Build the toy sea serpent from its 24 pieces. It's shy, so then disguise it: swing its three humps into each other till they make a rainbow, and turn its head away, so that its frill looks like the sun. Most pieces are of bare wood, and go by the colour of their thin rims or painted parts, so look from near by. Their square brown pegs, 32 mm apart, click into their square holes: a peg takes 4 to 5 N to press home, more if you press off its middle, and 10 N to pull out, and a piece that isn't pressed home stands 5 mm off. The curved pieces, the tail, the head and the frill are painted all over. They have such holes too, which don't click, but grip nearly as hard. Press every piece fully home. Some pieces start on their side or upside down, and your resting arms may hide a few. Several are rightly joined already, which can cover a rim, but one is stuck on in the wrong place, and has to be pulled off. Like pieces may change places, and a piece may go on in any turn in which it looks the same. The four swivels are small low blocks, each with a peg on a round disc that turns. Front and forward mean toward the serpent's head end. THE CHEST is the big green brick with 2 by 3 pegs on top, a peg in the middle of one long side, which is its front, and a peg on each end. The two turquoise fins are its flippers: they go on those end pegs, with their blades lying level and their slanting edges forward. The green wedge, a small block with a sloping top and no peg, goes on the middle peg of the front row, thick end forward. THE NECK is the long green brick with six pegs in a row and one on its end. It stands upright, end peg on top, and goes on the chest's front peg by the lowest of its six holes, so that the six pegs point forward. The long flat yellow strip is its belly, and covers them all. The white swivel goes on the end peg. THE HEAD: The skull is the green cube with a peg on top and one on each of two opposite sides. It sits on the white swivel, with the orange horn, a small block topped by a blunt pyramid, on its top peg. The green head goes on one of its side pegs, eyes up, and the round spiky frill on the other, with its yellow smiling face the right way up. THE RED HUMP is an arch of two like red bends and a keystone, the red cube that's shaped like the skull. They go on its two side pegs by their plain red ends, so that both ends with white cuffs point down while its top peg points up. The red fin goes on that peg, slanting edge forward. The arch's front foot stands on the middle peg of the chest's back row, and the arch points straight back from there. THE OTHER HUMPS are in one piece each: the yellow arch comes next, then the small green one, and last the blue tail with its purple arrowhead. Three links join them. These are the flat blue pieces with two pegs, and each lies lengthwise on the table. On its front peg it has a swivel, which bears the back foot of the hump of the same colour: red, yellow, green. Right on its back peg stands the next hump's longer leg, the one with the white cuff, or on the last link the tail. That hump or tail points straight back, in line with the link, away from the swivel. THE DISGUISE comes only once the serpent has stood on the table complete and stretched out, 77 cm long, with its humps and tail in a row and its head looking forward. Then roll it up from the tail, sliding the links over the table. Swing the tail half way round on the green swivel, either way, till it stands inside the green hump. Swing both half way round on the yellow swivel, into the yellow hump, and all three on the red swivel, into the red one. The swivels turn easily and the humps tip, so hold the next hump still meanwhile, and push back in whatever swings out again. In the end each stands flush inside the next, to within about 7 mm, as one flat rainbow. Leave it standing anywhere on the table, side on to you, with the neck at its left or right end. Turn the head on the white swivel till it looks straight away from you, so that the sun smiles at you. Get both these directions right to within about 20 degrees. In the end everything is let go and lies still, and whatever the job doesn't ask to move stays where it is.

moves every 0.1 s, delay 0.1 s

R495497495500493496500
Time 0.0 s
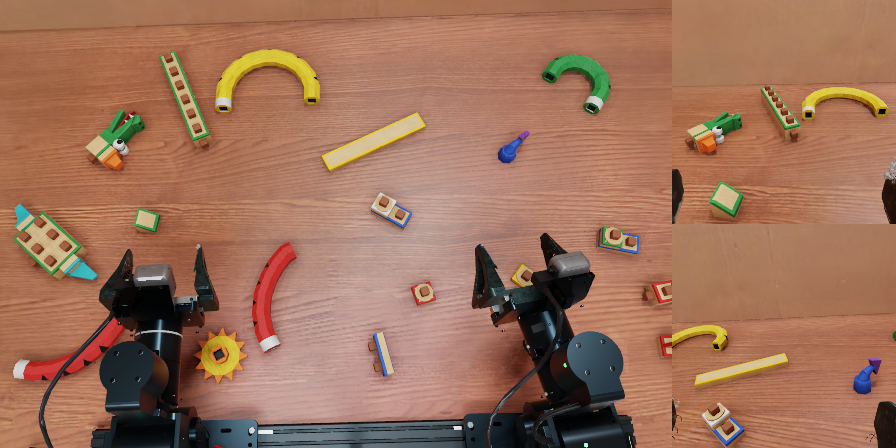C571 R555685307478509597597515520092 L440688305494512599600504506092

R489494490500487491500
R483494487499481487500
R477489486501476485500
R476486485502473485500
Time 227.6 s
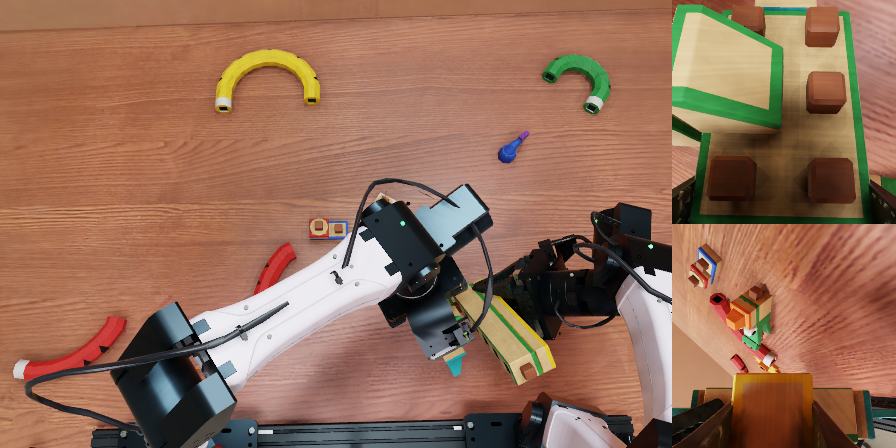C571 R546700291427567512542558430031 L528699290525597496412521458064

L494503498499500503490
L494503498499500503490
L494503499499500503490
L494503499500500503490
R499500499501500497490 L498500500500500501490
R496499498502499496490 L502498501500500499490
R494499496501499497490 L506494502501500497490
R493499493 L510489503502500495490
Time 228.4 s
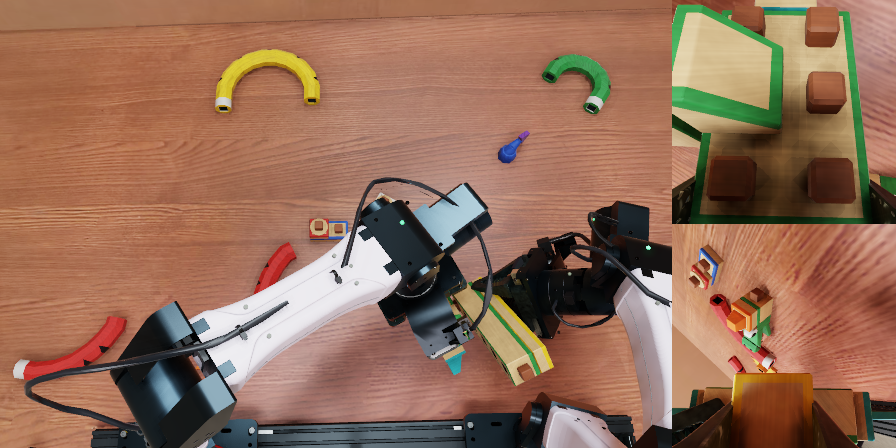C571 R546700292428568513544559432031 L527699291525597497412521457064

R492500491497500502490 L513483504503500492490
R490499489496500503490 L516477506504500490490
R489499489495499504490 L518471507506500488490
R488499487495498505490 L521465508507500486490
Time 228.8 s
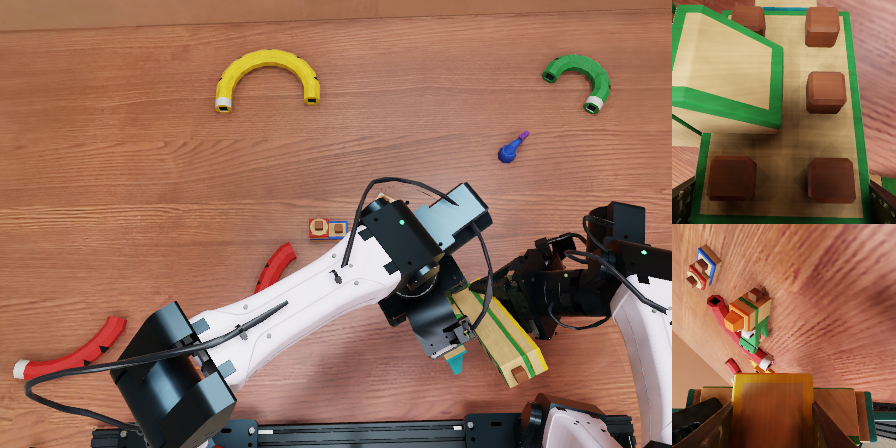C571 R545700291429569513545559432031 L528699291525597497412522457064

R488499488495498506490 L520466508506499486490
R489499488495499506490 L520466508506499486490
R489499488494499506490 L520466508506499486490
R489499488495499506490 L520466508506499486490
R491499490496499505490 L516473506505500489490
R493500492496499504490 L513478504504500491490
R494500493497500503490 L511482503503500493490
R495500494497500502490 L509486502502500494490
R496500494497500502490 L507488502502500495490
R496500495 L506491501502500496490
R497500496498500501490 L505493500501500497490
R498500496 L503496500501500498490
R499500497499501500490 L502498499500500499490
R499500497 L501499499
R499500497 L501499499
R499500497 L502499499
R499500497 L501499499
R499500497 L501498499
R499500497 L501499499
R499500497 L501498499
R499500498 L501498499
L501498500
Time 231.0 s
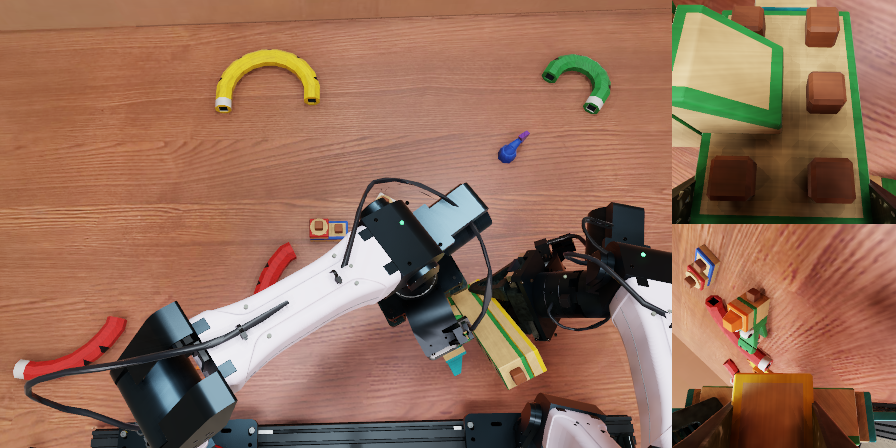C571 R545700291430570513545558432031 L528700291526597496412522458064

L501498500
L501498500
L501498500
L501498500
L501498500
L501499500500500500490
L500500500
R499499500500500501532
R499499500500500501532
R500500500500500500526
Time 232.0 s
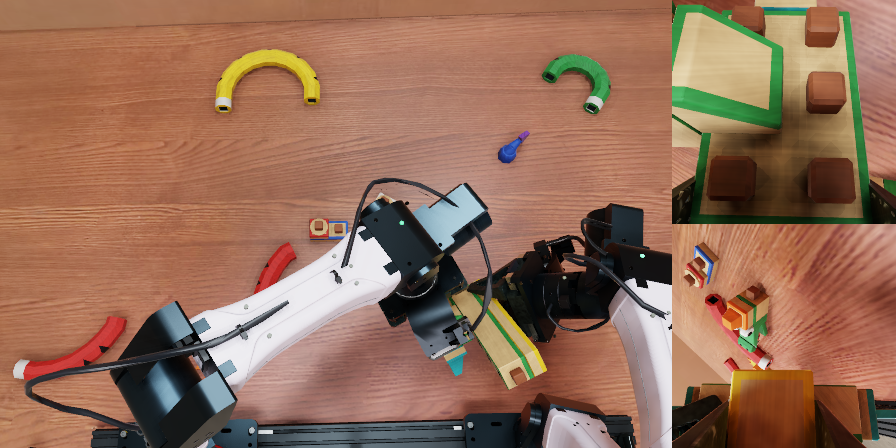C571 R544700290428568513543558431048 L528700291527596497413523457064

R505503503501500496500 L495501497
R506504503501500496500 L495501497
R507504503502500495500 L497501498
R507504503502500495500 L497501498
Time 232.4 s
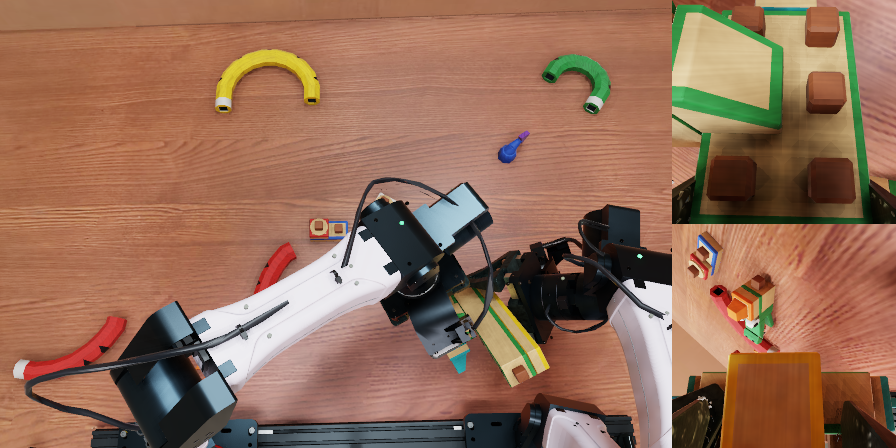C571 R543699290426567512542559430062 L529700291527596497413523457064

R516493506503500495500 L497501498
R526482509505500494500 L497501498
R528479514508499493500 L497500498
R535477517512497491500 L497500498
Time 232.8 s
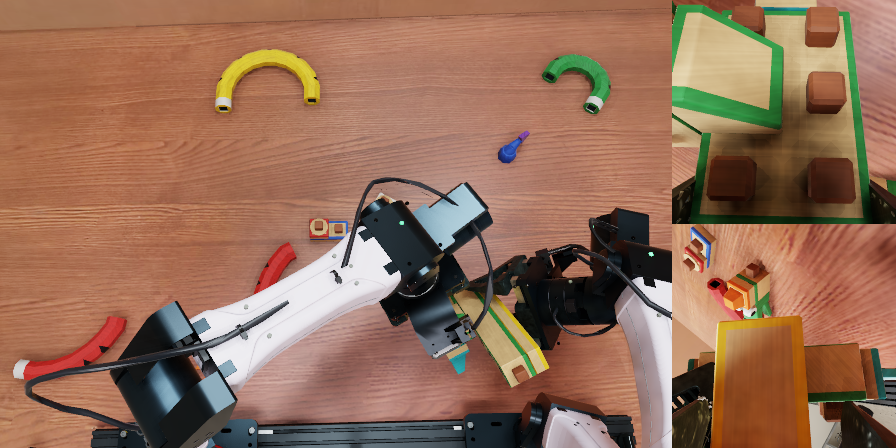C571 R545696288425566510539556427062 L528700291527596497413523457064

R539477510510496491500 L498500498
R541479508510496490500 L498500498
R531494504509494490500 L498500498
R519507498505493490500 L498500498
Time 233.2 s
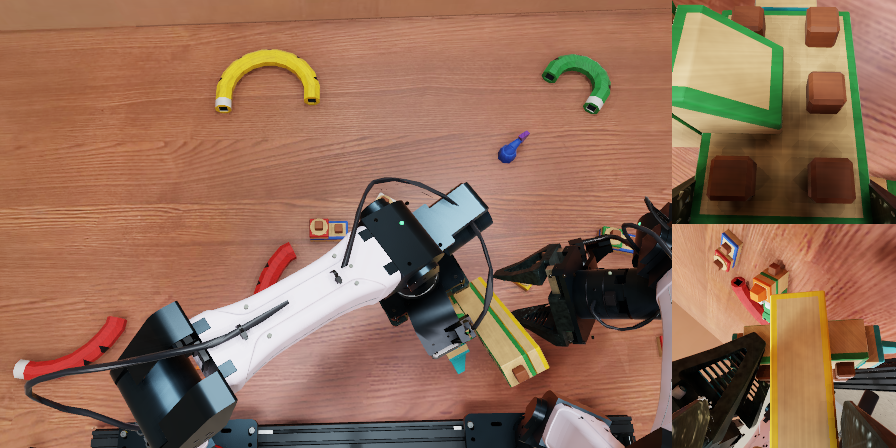C571 R552687289425564514536558427062 L528700291527596497413523457064

R514510498503494491500 L484494498499494498490
R514510499502496492500 L471487498499487496490
R513510499501496492500 L473485499499487495490
R513509499501497492500 L478480504501484492490
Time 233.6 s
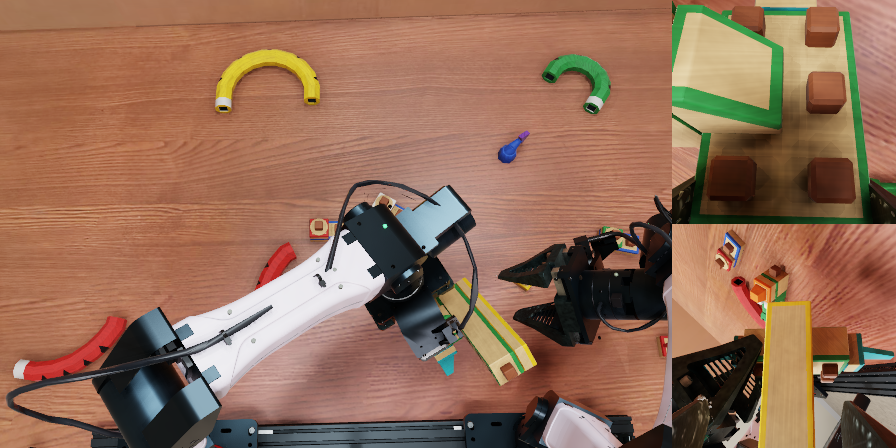C571 R553687288425565514539560430062 L522699290526596497416522450064

R513510499500497492500 L479484505500482491490
R513509499500497492500 L472489505498478491490
R513509499500497492500 L472489506498476490490
R513509499500497492500 L473490506497476489490
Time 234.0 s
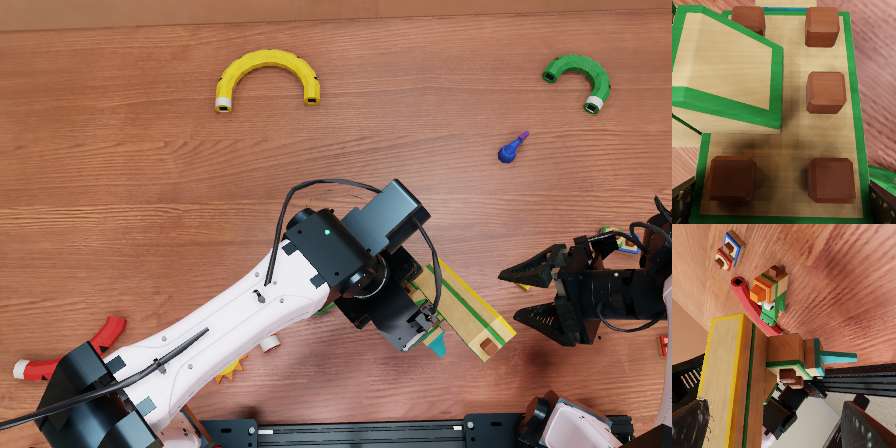C571 R553687288425565514539560430062 L514695293534594505430529435064

R513509499500497492500 L473492505497476489490
R513509499500497493500 L473495505497476489490
R512508500500498493500 L473497505497476490490
R509506500500498495500 L474498506497476490490
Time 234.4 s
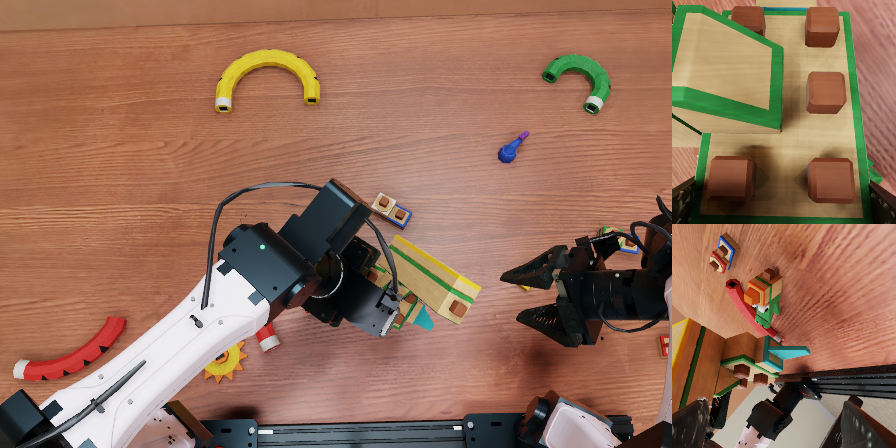C571 R554688288426566513541559431062 L504693295540590515453535419064

R508504501501498495500 L474500506497476489490
R507504501501499496500 L473501507498476489490
R507503501501499496500 L473502506498476489490
R507503501500499496500 L474503507498476489490
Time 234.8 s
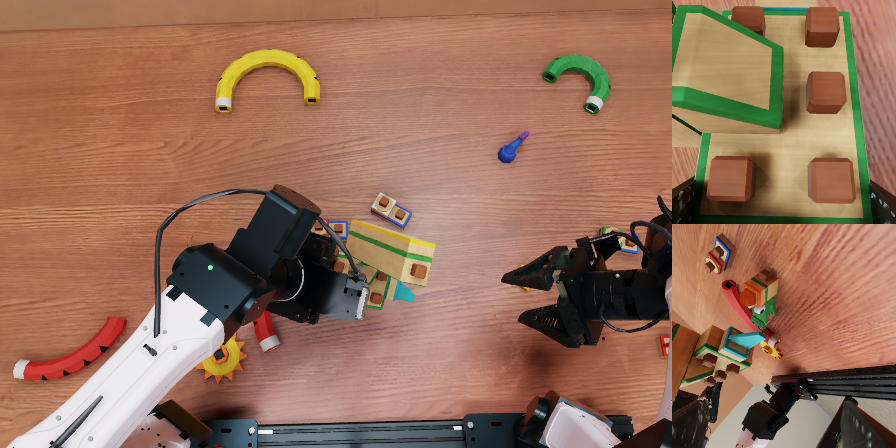C571 R554688288427567513542559431062 L492694298544586527483537409064

R507503501500499496500 L474504507498477489490
R507503501500499496500 L473505508498477490490
R506503502500499496500 L473505508498477490490
R506503502500499496500 L474505508498477489490
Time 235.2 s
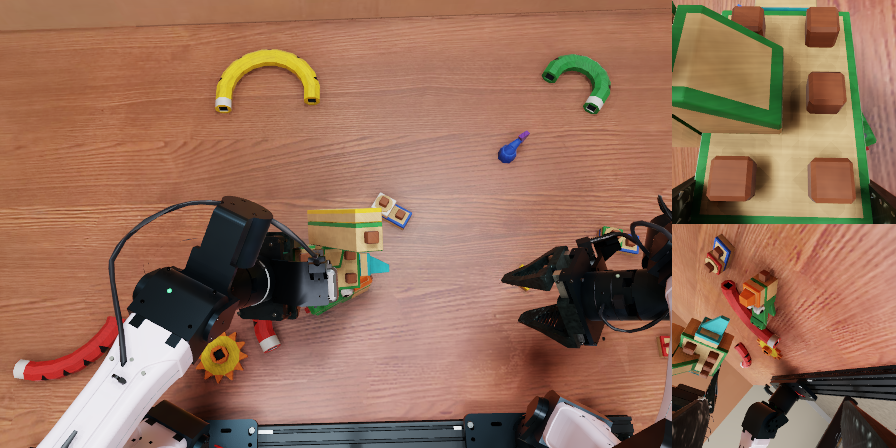C571 R554689288427568512543558431062 L482696301543582538511536408064

R506502502501499497500 L474505508498476489490
R505502502501500497500 L473505508498476489490
R505501502 L473505509499477490490
R505501502 L473506509499477490490
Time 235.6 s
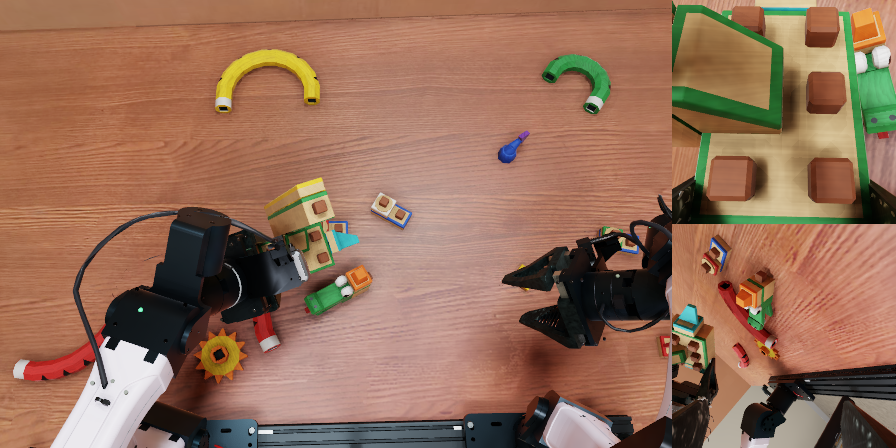C571 R555689288428568512543558431062 L474698303540579547536533413064

R505501502 L473507509499477490490
R505501502 L472507509499477490490
R505501502 L472508509500477490490
R504501502 L472509509500477490490
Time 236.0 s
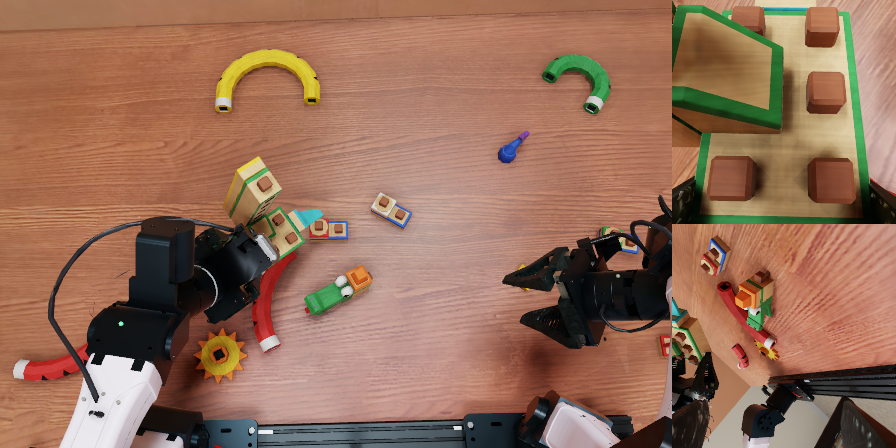C571 R555689288428568512543558431062 L464700306533576556561528426064

R503500502 L472510508500477490490
R502499502 L471512508499477490490
R502499502 L471514508499476490490
R502499503 L471518508498476490490
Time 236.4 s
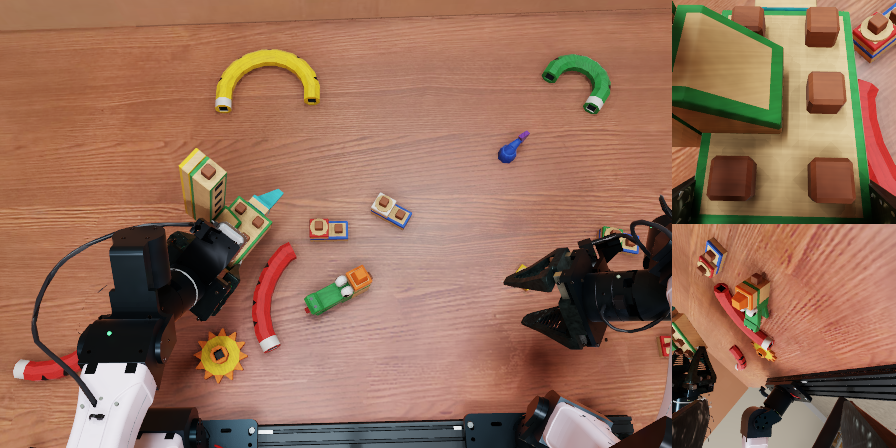C571 R555689287429569511544557430062 L454704309525573563580521444064

R501499503 L470522508497476490490
R501499503 L469525507496476491490
R501499502 L468526506496476491490
R501499502 L467528506497475492490
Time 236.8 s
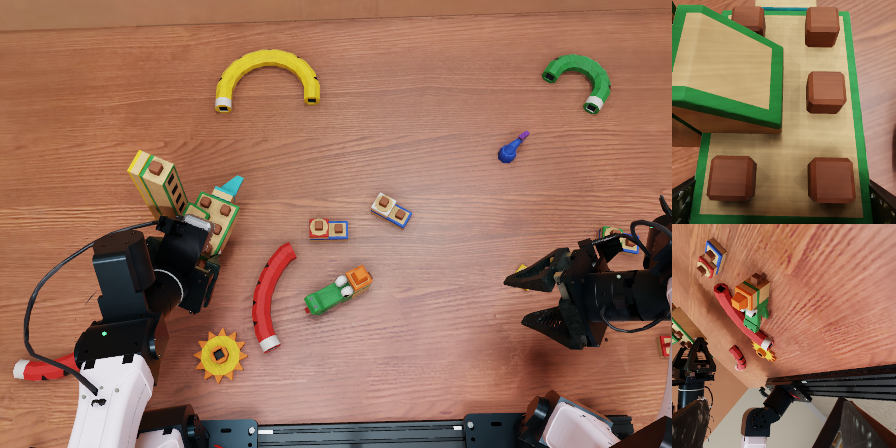C571 R555689287429569511544557430062 L444710312516572568594511467064

R501499502 L466530505497474492490
R501499502 L470535503497477493490
R501499502 L474536501497481495490
R501499502 L480534499496485496490
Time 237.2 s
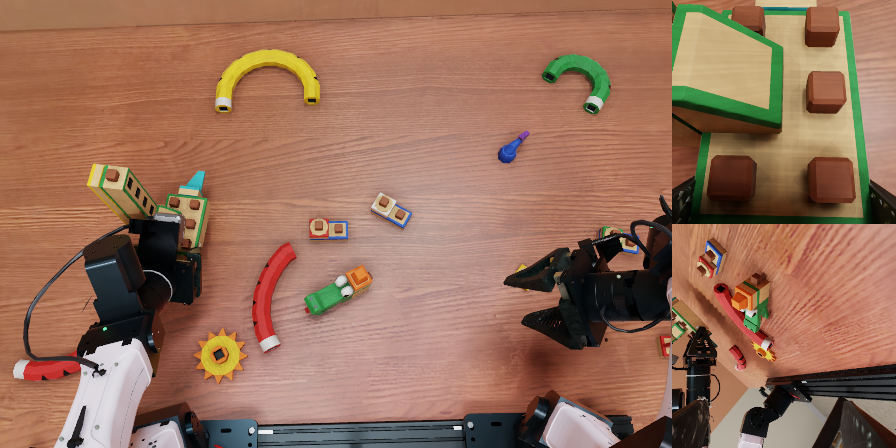C571 R555689287429569511544557430062 L434720315505571570600500493064

R501498502 L487530497497490498490
R501498502 L491525498498494500490
R501499502 L493522498498497502490
R500499501 L494519497498498503490
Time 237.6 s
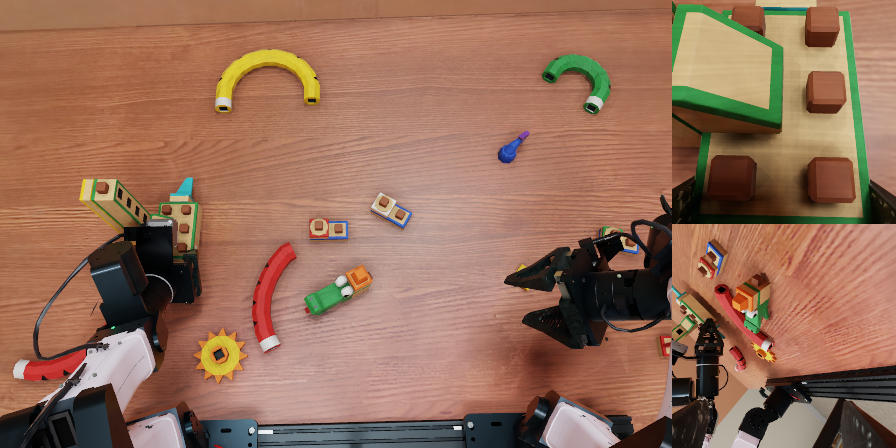C571 R556689288429569512544557431062 L432727316503571570600497499064

L495516497498498503490
L494513497498498503490
L494507500499498503490
L494505501499498503490
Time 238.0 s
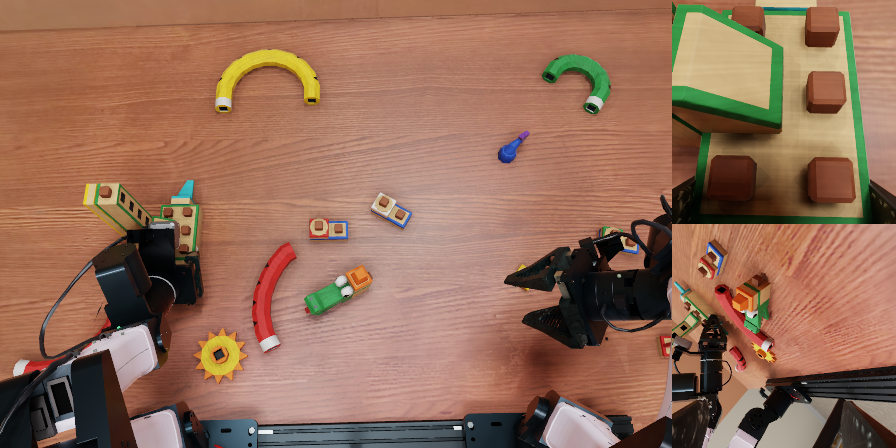C571 R556689288429569512544557431062 L432730316502571570600497500064

L494503502499498503490
L493501503500499503490
L494501503499499503490
L494502503499499503490
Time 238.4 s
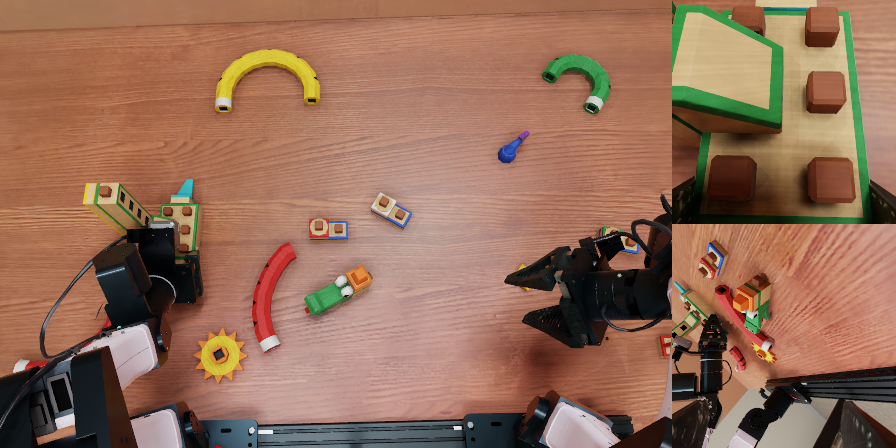C571 R556689288429569512544557431062 L432730316502571571600497500064

L494501503500499503490
L494501503500499503490
L494502503499499503490
L494502503499499503490
L494501503500499503490
L494501503499499503490
L494502503499499503490
L494501503500499503490
L494501503500499503490
L494502503499499503490
L494502502499499503490
L497501501500499502490
L500500500500500500490
L500500500500500500529
L500500500500500500529
L500500500500500500524
hold
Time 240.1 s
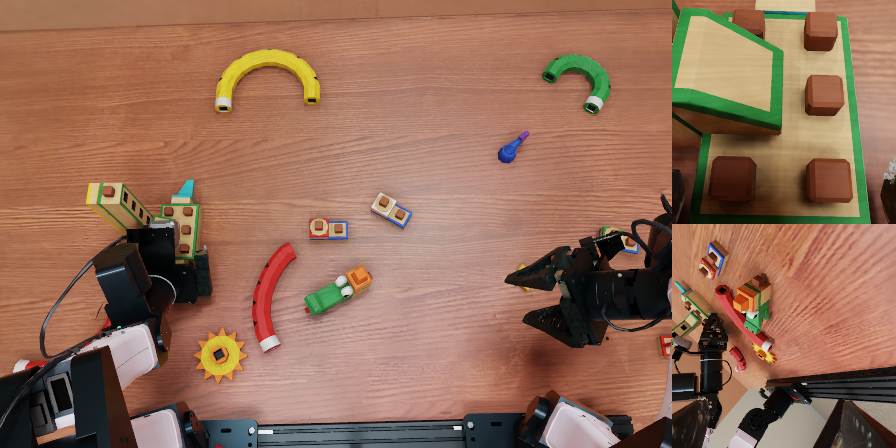C571 R556689288429569512544557431062 L432730317503571571600496500091

L498501500
L498501500
L498489487
L498477475501500502500
L502457481505506505500
